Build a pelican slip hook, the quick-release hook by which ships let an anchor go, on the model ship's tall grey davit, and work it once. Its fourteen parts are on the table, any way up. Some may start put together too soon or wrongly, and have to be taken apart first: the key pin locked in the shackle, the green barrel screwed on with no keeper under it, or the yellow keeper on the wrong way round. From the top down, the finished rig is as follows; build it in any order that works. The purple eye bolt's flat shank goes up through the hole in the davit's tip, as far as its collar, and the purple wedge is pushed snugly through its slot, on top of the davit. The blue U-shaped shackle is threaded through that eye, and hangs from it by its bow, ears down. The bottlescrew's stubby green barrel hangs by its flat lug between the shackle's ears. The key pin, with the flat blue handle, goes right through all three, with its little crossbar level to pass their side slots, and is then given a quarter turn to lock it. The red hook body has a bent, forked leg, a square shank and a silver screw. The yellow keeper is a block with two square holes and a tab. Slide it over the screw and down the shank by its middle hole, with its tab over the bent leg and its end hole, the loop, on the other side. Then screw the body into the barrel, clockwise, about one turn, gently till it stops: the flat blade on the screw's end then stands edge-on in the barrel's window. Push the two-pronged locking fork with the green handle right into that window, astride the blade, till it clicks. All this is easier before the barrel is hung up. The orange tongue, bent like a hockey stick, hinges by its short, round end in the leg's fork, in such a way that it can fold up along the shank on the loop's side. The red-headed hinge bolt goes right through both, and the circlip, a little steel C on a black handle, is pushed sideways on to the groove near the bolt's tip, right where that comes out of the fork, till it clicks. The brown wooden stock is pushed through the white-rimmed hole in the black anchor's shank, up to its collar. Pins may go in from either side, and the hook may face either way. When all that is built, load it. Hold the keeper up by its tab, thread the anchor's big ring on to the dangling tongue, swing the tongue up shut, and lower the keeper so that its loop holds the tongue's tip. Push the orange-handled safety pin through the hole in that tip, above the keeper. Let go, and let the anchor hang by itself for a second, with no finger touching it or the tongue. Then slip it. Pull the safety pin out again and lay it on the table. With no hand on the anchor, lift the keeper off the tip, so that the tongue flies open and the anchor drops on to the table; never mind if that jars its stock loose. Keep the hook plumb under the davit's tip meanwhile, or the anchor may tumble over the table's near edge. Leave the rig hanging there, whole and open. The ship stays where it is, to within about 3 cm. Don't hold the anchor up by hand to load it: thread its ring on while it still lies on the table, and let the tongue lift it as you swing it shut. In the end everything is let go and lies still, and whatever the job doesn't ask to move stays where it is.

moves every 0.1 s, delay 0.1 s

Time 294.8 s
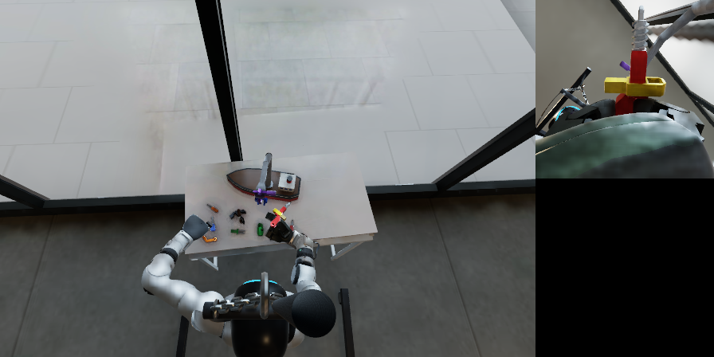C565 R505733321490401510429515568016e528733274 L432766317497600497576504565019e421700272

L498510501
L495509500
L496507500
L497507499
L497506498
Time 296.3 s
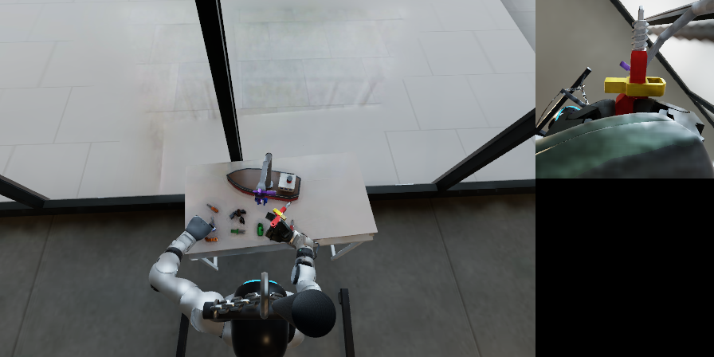C565 R505733321490401510429515568016e528733274 L433772318498600499576502565009e423705274

L498502498
L498501498
L498501498
L499501498
L499501498
L499501498
R488497498504497500490 L499486499
R477494496507495500490 L500471499
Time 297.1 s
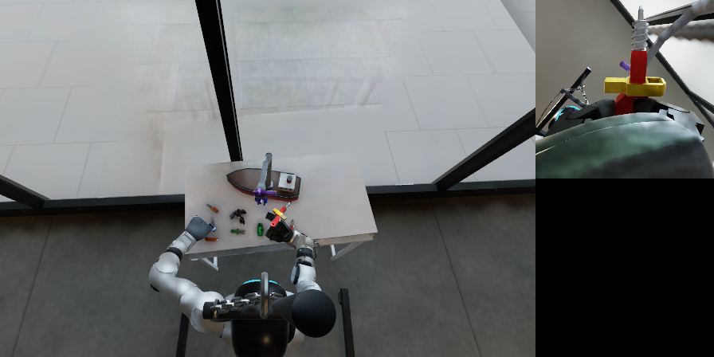C565 R505733321489401510429515568016e528733275 L432772318496600498576504564009e423705274

R471493495509494499490 L516467501501502497496
R472493495509495499490 L536471506503504493496
R475494495508495499490 L540476507503504493496
R484496497505497499490 L539472509503503494496
R492498498502498499490 L537469509503502494496
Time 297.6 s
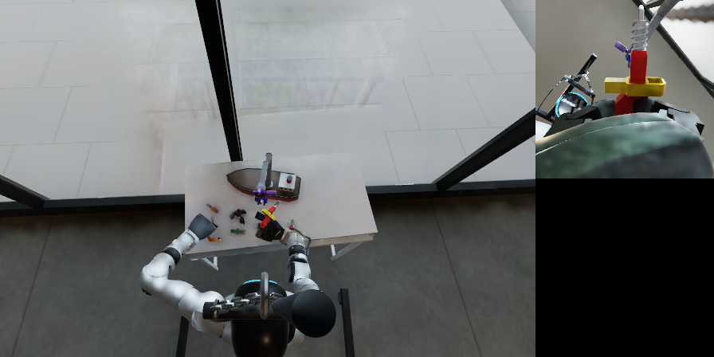C565 R494731319488401498425508565016e524731277 L440761317498600495579505561009e420697272

R496498499 L537467508503502494496
R497498499 L535465508503502494496
R497499499 L533462508503502494496
R498500499 L532460508503502495496
R498500499 L532460507503502495496
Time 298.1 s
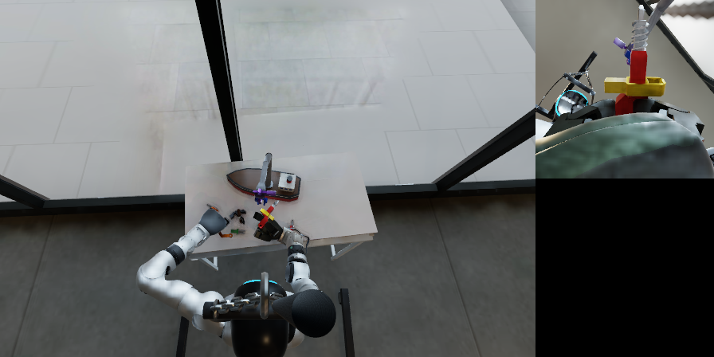C565 R494731319488401497424508565016e523731277 L453748318502600495580502560009e420692272

L531461506503502495496
L528464506503502495496
L522470505503502496496
L521477506503501497496
L521481506503501497496
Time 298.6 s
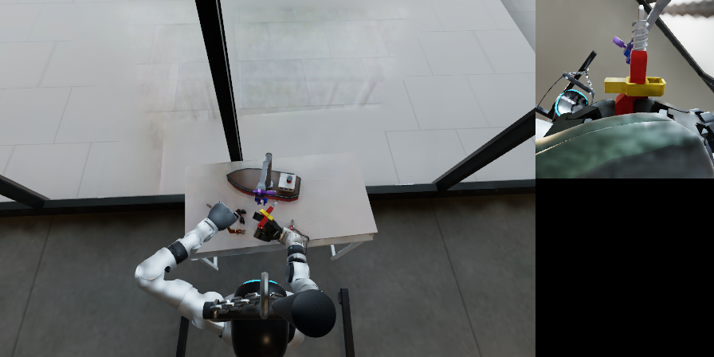C565 R494731319488401497424508565016e523731277 L461738319504600494581500558009e420688273

L521483506504501497496e503504506
L518484505504501497496e503504505
L516484506505501496496
L514485507505501497496
L514486506504502497496
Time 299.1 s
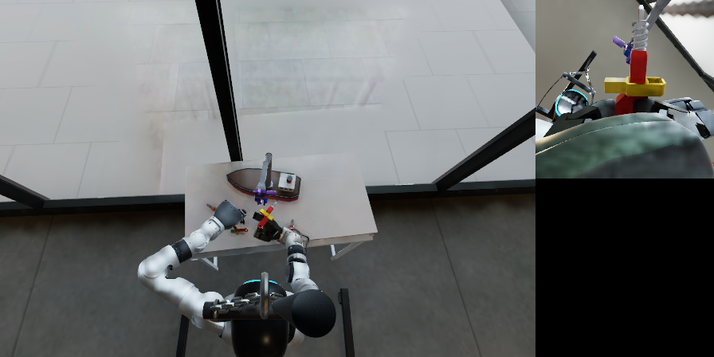C565 R494731319488401497424508565016e523731277 L467735319505600493581500559009e422689275

L514486506504501497496
L514486505504501497496
L511488505504501497496
L509489504504502497496
Re505499501 L507490504504502497496
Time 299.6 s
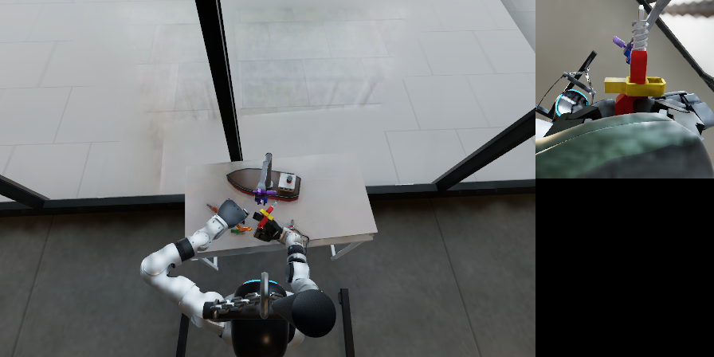C565 R494731319488401497424508565016e523731277 L469734320505600494581500559009e423690277

Re505499502 L507490504504502497496
L507489504504501497496
R501502501 L507489505504501497496
R502502501 L505492503503501498496
L503495502
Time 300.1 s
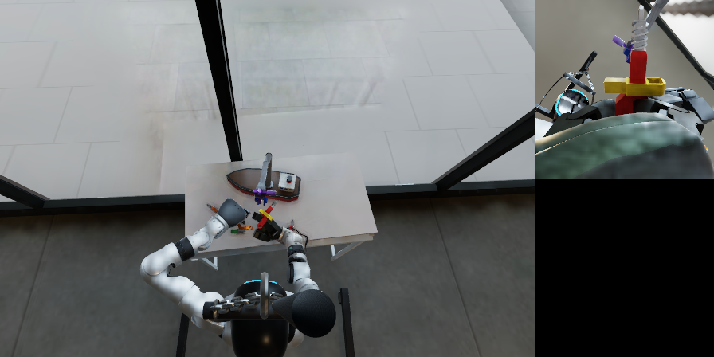C565 R493731319488401498424508564016e524731277 L470732320507600496581497558009e423689277

L502498501
hold
hold
hold
hold
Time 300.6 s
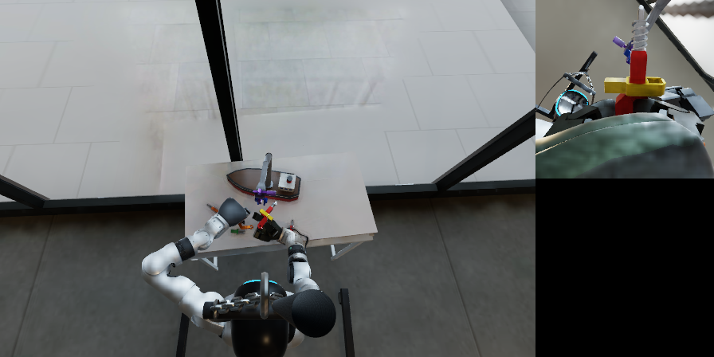C565 R493730319488401497424507564016e524731277 L471731321507600497582496558009e423689277

L501499497502495501496
L501499494503490501496
L500500493503490501496
L501501496501495501496
L503502499
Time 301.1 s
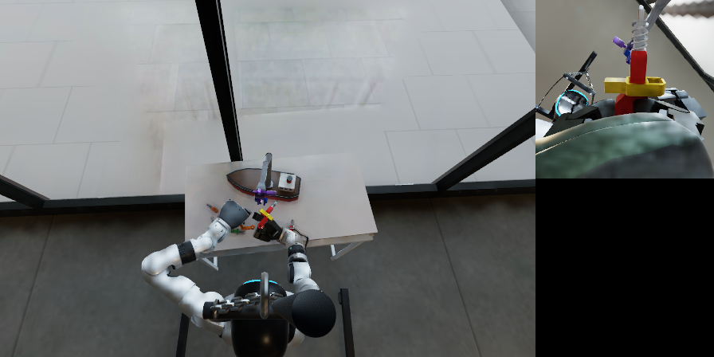C565 R493731319488401497424508564016e524731277 L472730319508600501576494564009e423690277

L504502500
L505501501
L502501501
hold
L498501501
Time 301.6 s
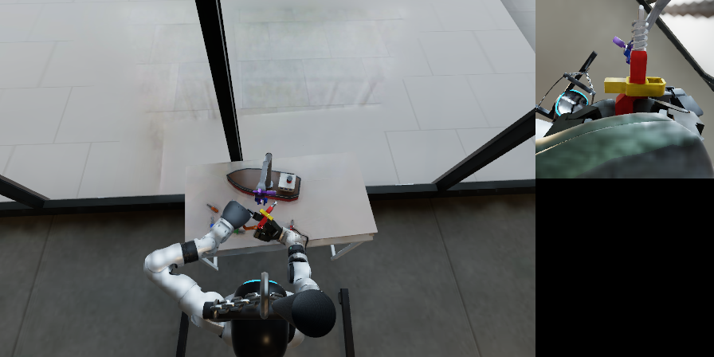C565 R493731319488401497424507564016e524731277 L474730319508600500576494565009e424690279

hold
hold
hold
hold
hold
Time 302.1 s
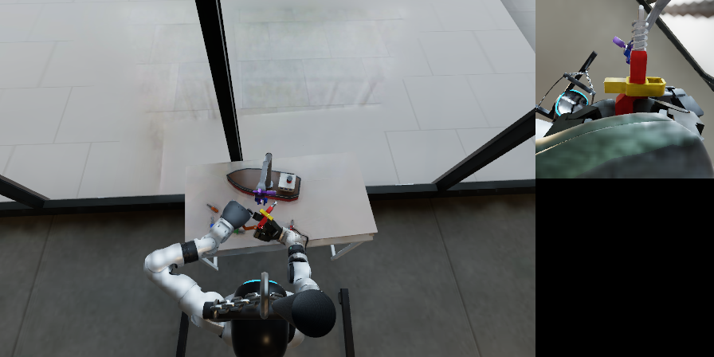C565 R493731319488401497424507564016e524731277 L474731319507600500576495564009e424690279

hold
L501500500
L503500500499499499496
L503500501
L503501501
L502499501
L502496501
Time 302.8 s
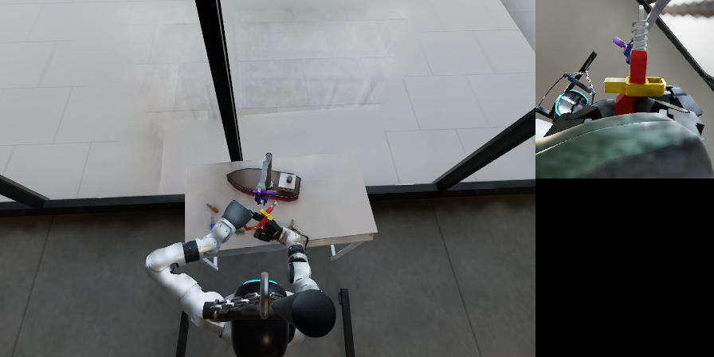C565 R493731319488401497424508564016e524731277 L475731319507600499576495564009e425691280

L502497501
L503499501
L505499501
L505499501
L505498502
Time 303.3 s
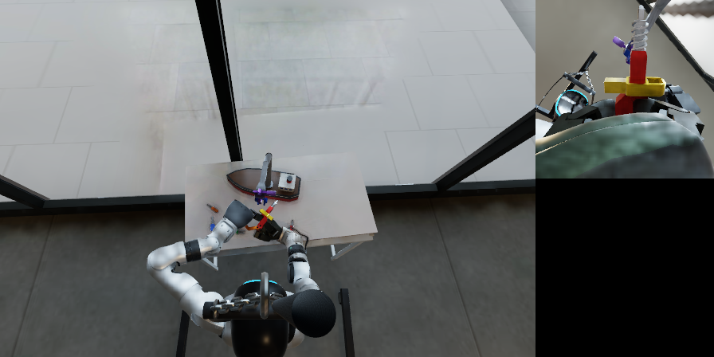C565 R493730319488401497424507564016e524731277 L476731319507600499576495565009e426691281

L504499502
L504498502
L504499502
L502499501
hold
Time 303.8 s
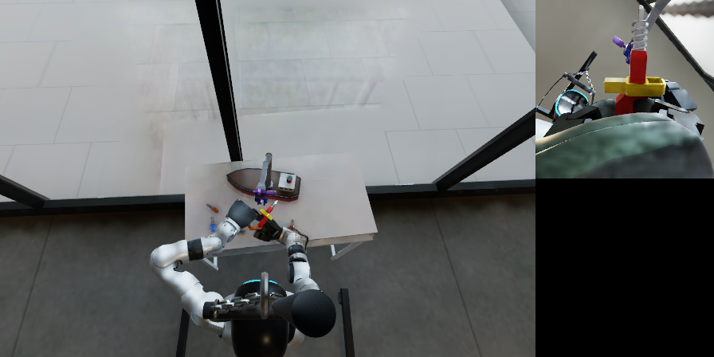C565 R493730319488401497424507564016e524731277 L479730319508600498576495565009e427691282

hold
hold
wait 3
L500499501500500500521
L500499501500500500521
L500499501500500500517
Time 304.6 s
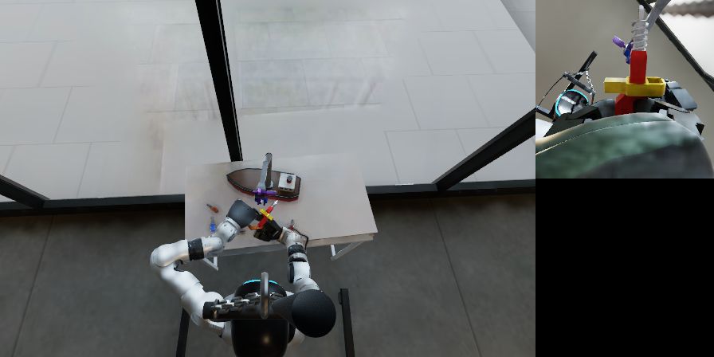C565 R493730319488401497424507564016e524731277 L479730320507600499576495565013e427691283

L500500500500500500511
L500500500500500500508
L500500500500500500506
L500500500500500500505
L500500500500500500505
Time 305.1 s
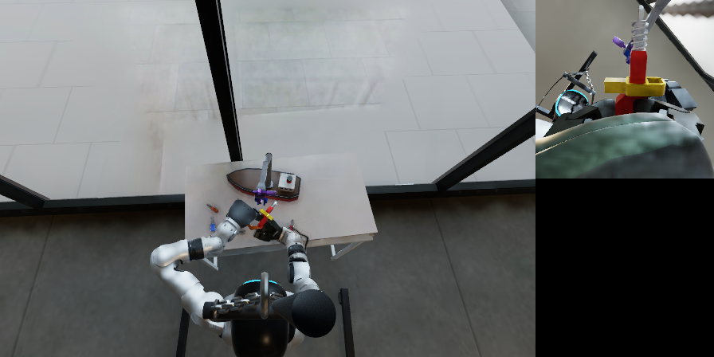C565 R493730319488401497424507564016e524731277 L479730320507600499576495565019e427691282

L500500500500500500505
L500500500500500500505
L500500500500500500505
L500500500500500500505
hold
L497487499
L494473500
L491478498
L494491494
R507494501501501501490 L493500494
R514488503 L494502495
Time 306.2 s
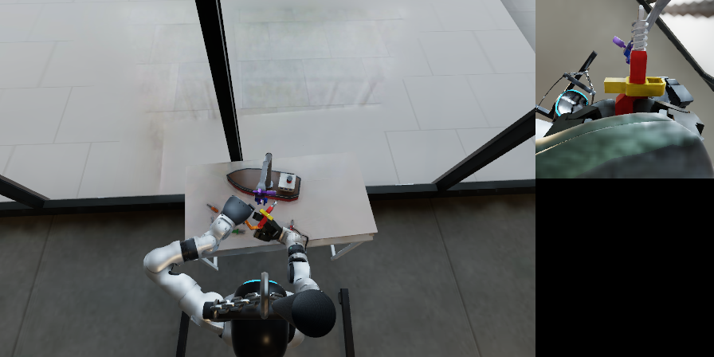C565 R494730319488401497424508564016e525731277 L474723320507600500575495566019e425687279

R524480505503503501490 L497503497
R529475507504503501490 L500503498
R522480505503503502490 L501502498
R523480505503503502490 L502502499
R527478505503504502490 L503502499499500500500
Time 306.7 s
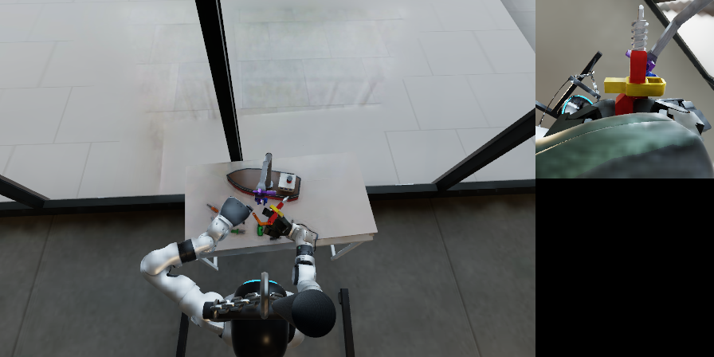C565 R503723321489401494426505567016e530732275 L474723319507600500576495565019e424687278

R528477505503503502490 L504502500
R530476506503504502490 L505504496501503502500
R532475506503504502490 L507506492503506503500
R531474506504504502490 L507507490504507503500
R531473506504503502490 L509518487506510503505
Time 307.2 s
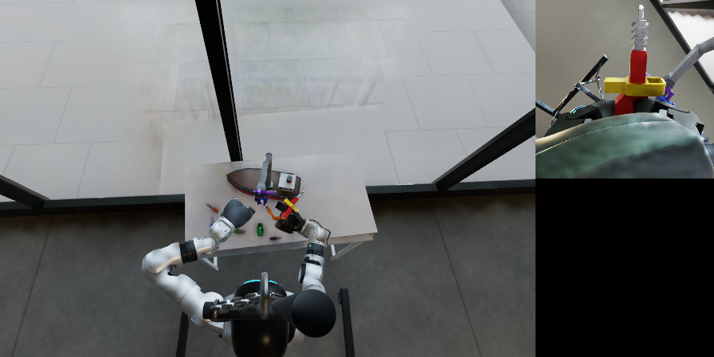C565 R515715323489401492430502571016e535731276 L475724318505600502578495562019e424688279

R533472507504504502490 L511530484507512504505
R530474506504504503490 L511533484507512504500
R528476505503503503490 L514532487508512505500
R529477505503503503490 L517534488508513505500
R525480504503503503490 L515530490507511504500
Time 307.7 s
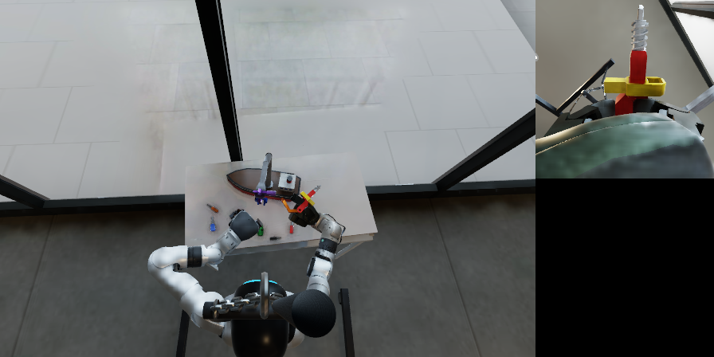C565 R528704326490401487434497575016e542726279 L482737312500599513589494545019e427695282

R522483503503503503490 L517529494508511505500
R520484503503502502490 L522529496508512505500
R517486502503502502490 L520525497507511504500e517523508
R510491501 L522523500507511505505e519521507
R504495500 L527522503508512505505
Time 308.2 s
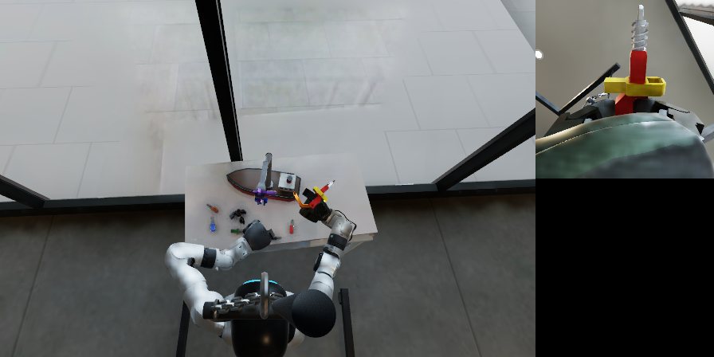C565 R535699327492401486436494576016e546722282 L490748311497597525595495530020e436704287

R504495500 L528518504508511505500
R503495500 L526518506507510505500
R503495500 L531516507507512505500
R503495500 L534516509507512505500
R502496500 L533514513507511505500
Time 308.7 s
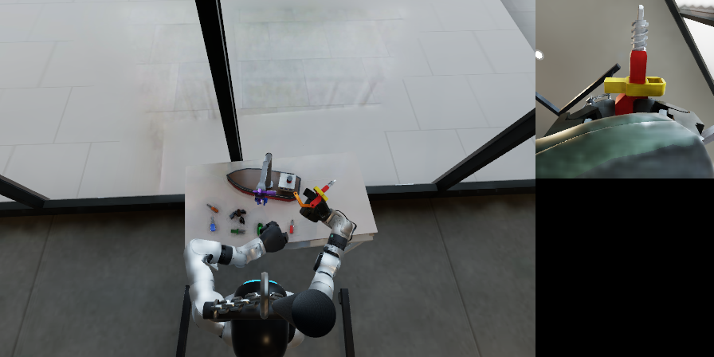C565 R535699327492401485436494576016e546722282 L504754313498593536599498513020e447709290

R502498500 L531513514506510505500
Re505499498 L529512513505509504500
Re505499498 L521510511504506504500
L516512508502504503500
R498502500 L511513506502503502500
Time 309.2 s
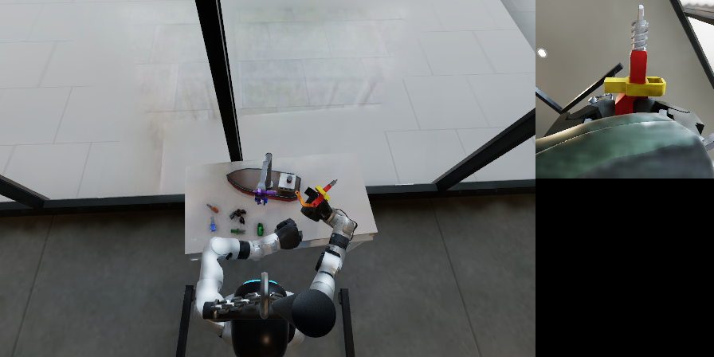C565 R536698327492402483436492577016e547721282 L517758318498589545600502499020e460712292

L508513505501503501500
L507513502500503501500
L506511501
L505510501500502501500
L505510500
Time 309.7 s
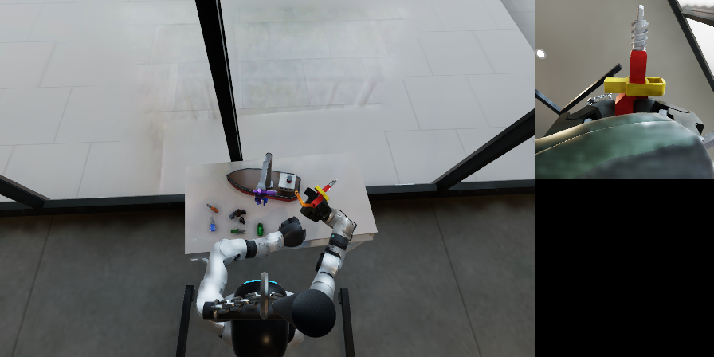C565 R536698327492402484436493577016e547722281 L521762321499588548600503495020e466714290

L505510499
R500500500 L504510500499502502500
L503508498
L502506497
L501504496
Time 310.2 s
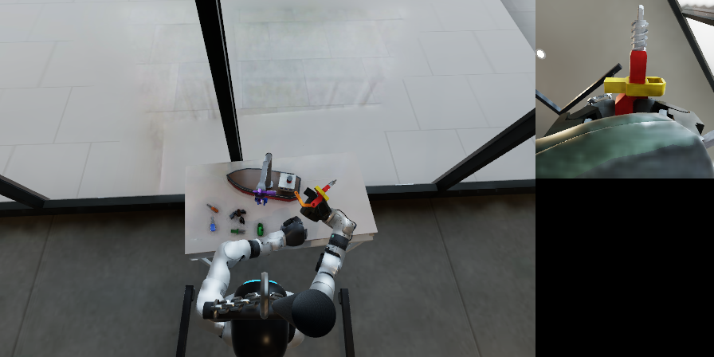C565 R536698327492402484436493577016e547722281 L523764323499587549600505494020e468715289

L501503496
L501503495
L501503496
L501503497
L501502498
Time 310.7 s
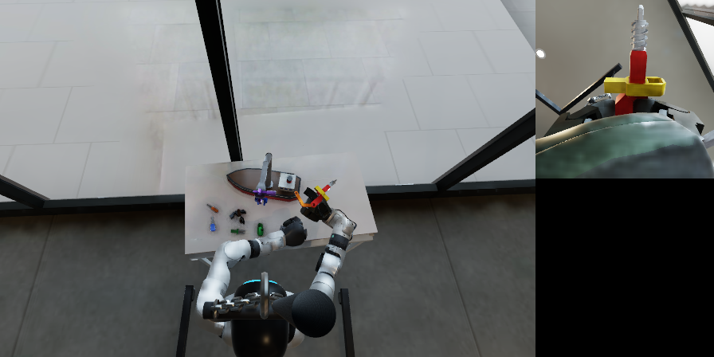C565 R536698327492402484436493577016e547722281 L523764322498588548600505493020e468715289

L501501498
hold
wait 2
L499505501
L499509502
L499511502
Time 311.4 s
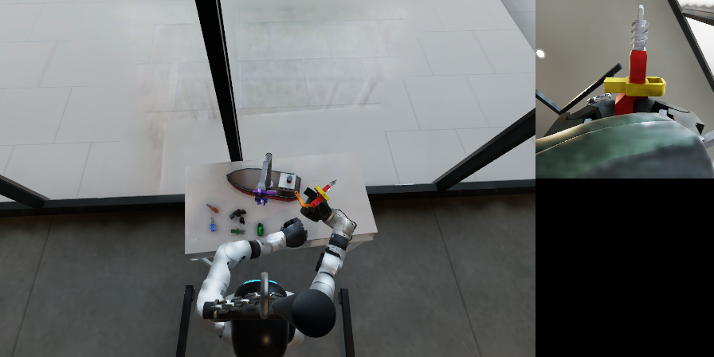C565 R536698327492402484436493577016e547722281 L523766321499588547600505493020e469716289

L499510503
L498508503
L499507502
L499506501
L499505501500500500496
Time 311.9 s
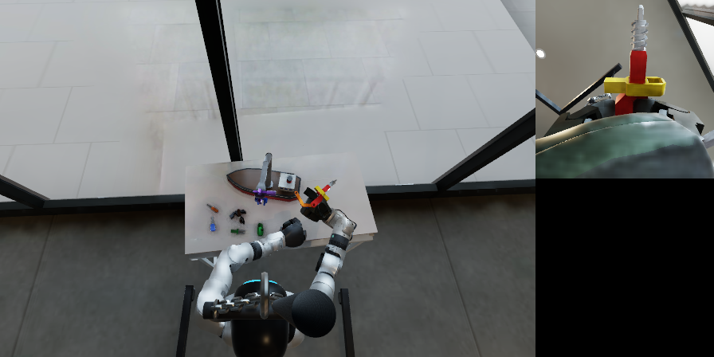C565 R536698327492402484436493577016e547722281 L523770322499588548600505493020e471718286

L499504500
L500504500500500500491
L500505499500500500492
L500503499500501500483
L499502500500501501486
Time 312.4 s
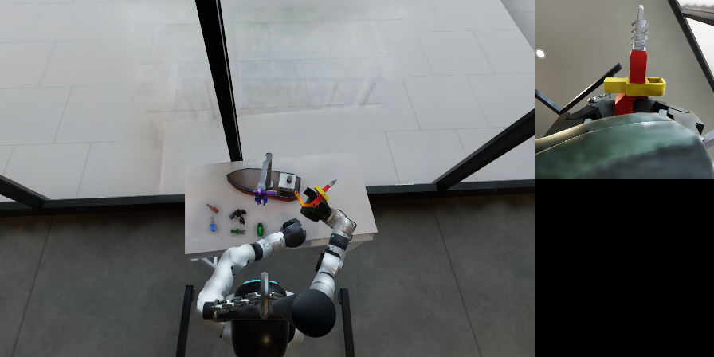C565 R536698327492402484436493577016e547722281 L523771323499588548600504494013e472719285

L500501500500501501494
L500501500500500501494
L500501499500500501494
hold
hold
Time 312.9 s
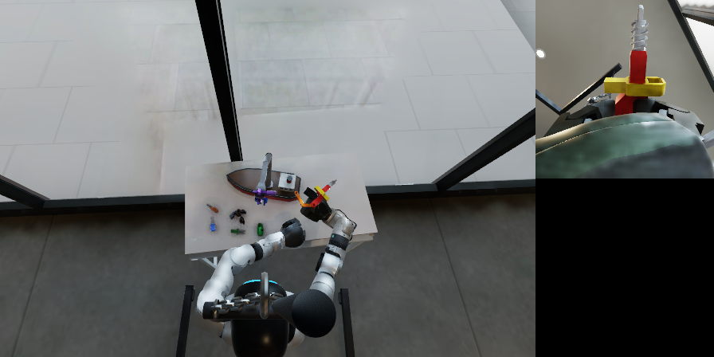C565 R536698327492402484436493577016e547722281 L523771323499588548600504494010e471719286

L497486500
L496471499499500500494
L504472494499502498494
L495476492495501495494
L480477495492498495494
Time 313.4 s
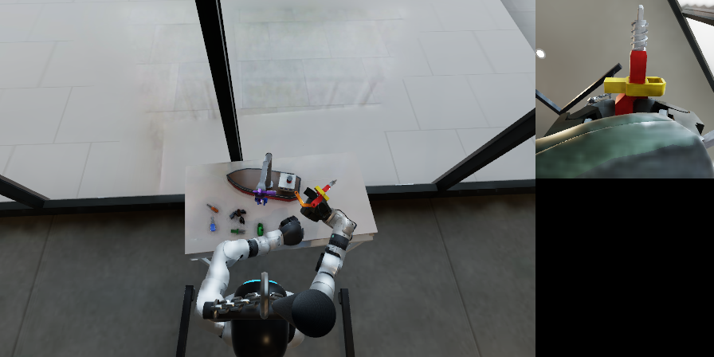C565 R536698327492402484436493577016e547722281 L520765322497589546600507494010e465714290

L471473497491497495494
L488478492493500494494
L485480493492499494494
L478479496491497494494
L469475498490496494495
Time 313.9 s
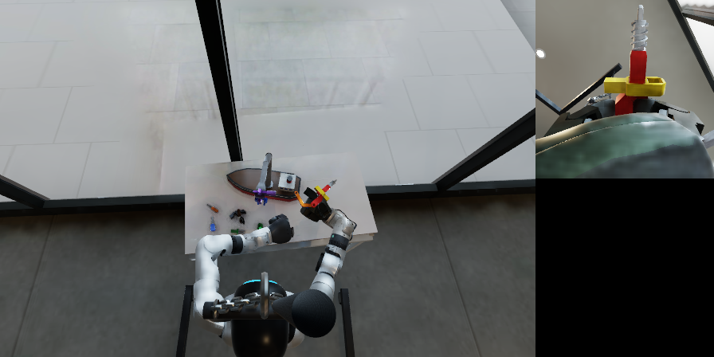C565 R536698327492402484436493577016e547722281 L505758322497594534600503500010e451707292

L485480494493500494495
L483479497493499494495
L479477497492498494495
L471474497489497493495
L484480496492499494495
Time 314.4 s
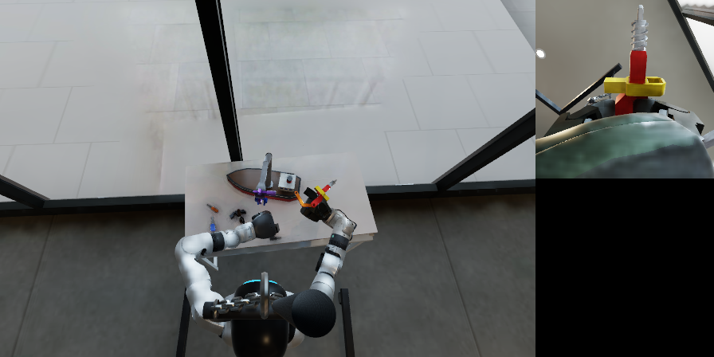C565 R536698327492402484436493577016e547722281 L491751320499598519600500506010e439700290

L484479497492499493495
L478476498491497493495
R501500500 L471473498488496493495
R496504499499499499490 L472472497487496492495
R491508499498497499490 L472471498486495492495e483486483
